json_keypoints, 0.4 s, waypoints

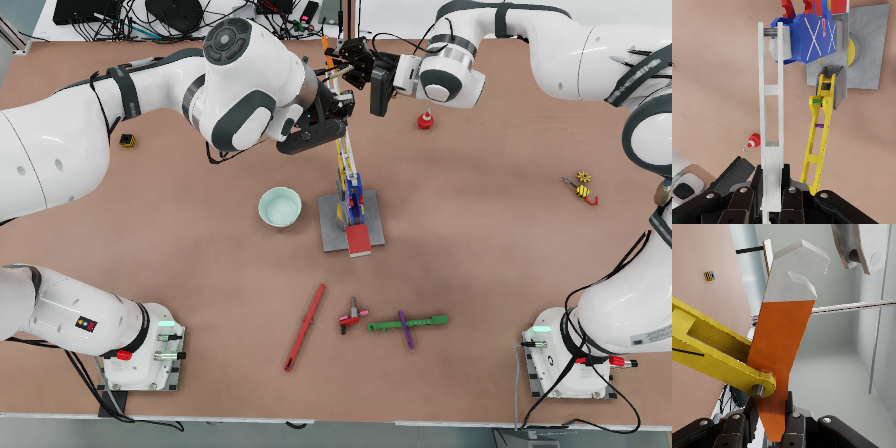R 604 51 327, 37 93 -7, 11 3 99, 26. L 386 28 371, 28 -39 -88, -9 90 -43, 18. Camera -124 9 1060, 38 3 -93, 2 -100 -3
{"right": {"points": [560.2, -60.1, 335.2, 601.8, 50.5, 303.9, 607.0, 51.9, 349.6]}, "left": {"points": [352.6, 74.9, 476.7, 384.6, 45.2, 363.3, 387.8, 11.1, 379.4]}}

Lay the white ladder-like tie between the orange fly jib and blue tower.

{"right": {"points": [560.0, -60.1, 334.6, 603.2, 50.9, 316.6, 605.5, 51.4, 336.8]}, "left": {"points": [350.1, 74.4, 474.7, 383.4, 37.3, 365.1, 385.0, 19.0, 373.7]}}
